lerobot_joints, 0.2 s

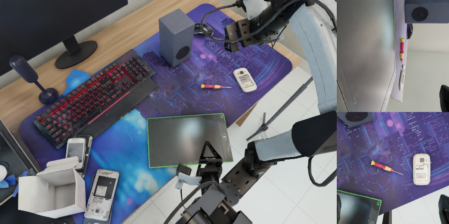R joints -31 80 93 -79 -4 -6, 261 -371 278, 39 -15 -91, -40 -92 -2, 98. L joints -89 123 27 77 -49 -104, 133 -139 33, 76 -61 -22, 17 -15 97, 95. Camera 53 90 766, 33 -29 -90, -66 -75 0
{"right_j1.pos": -30.6, "right_j2.pos": 79.7, "right_j3.pos": 92.9, "right_j4.pos": -79.0, "right_j5.pos": -3.9, "right_j6.pos": -6.0, "right_grip.pos": 99, "left_j1.pos": -89.2, "left_j2.pos": 122.9, "left_j3.pos": 26.7, "left_j4.pos": 76.5, "left_j5.pos": -48.6, "left_j6.pos": -104.5, "left_grip.pos": 97}

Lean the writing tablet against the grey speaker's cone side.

{"right_j1.pos": -36.0, "right_j2.pos": 79.3, "right_j3.pos": 94.4, "right_j4.pos": -78.7, "right_j5.pos": -7.1, "right_j6.pos": -13.7, "right_grip.pos": 100, "left_j1.pos": -88.9, "left_j2.pos": 122.7, "left_j3.pos": 25.6, "left_j4.pos": 76.4, "left_j5.pos": -49.7, "left_j6.pos": -105.0, "left_grip.pos": 98}
